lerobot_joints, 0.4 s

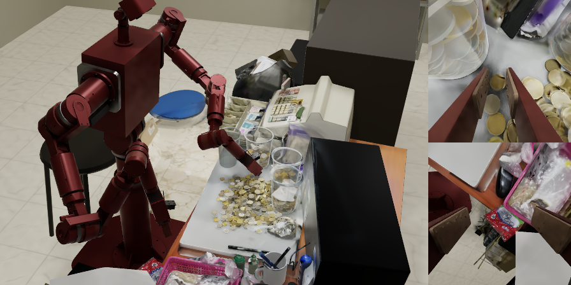R joints 136 -57 -90 -116 46 138 -18, 330 -414 152, 23 1 -97, 62 -78 14, 74. L joints 18 111 18 -47 -50 92 -131, 484 129 17, 37 47 -80, 79 -62 0, 18. Camera 880 -1475 1280, -28 78 -56, 94 34 0
{"right_j1.pos": 136.4, "right_j2.pos": -57.4, "right_j3.pos": -89.9, "right_j4.pos": -116.0, "right_j5.pos": 46.1, "right_j6.pos": 137.6, "right_j7.pos": -18.3, "right_grip.pos": 100, "left_j1.pos": 18.4, "left_j2.pos": 111.1, "left_j3.pos": 17.5, "left_j4.pos": -46.9, "left_j5.pos": -49.6, "left_j6.pos": 91.9, "left_j7.pos": -130.7, "left_grip.pos": 25}

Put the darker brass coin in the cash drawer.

{"right_j1.pos": 136.4, "right_j2.pos": -57.4, "right_j3.pos": -89.9, "right_j4.pos": -116.0, "right_j5.pos": 46.1, "right_j6.pos": 137.6, "right_j7.pos": -18.3, "right_grip.pos": 100, "left_j1.pos": 18.4, "left_j2.pos": 111.2, "left_j3.pos": 17.6, "left_j4.pos": -46.8, "left_j5.pos": -49.5, "left_j6.pos": 91.9, "left_j7.pos": -130.8, "left_grip.pos": 19}
